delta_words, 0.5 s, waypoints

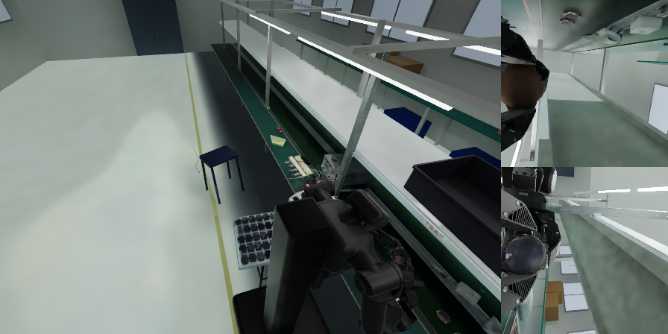R 816 1162 698, 11 -30 95, 99 1 -12, 54. L 818 1165 709, 59 -13 -80, 3 -98 18, 56. Camera 1350, 0 63 78, 100 0 0

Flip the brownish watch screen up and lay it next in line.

R right 0 tipaway 0 close 41 L right 0 open 19
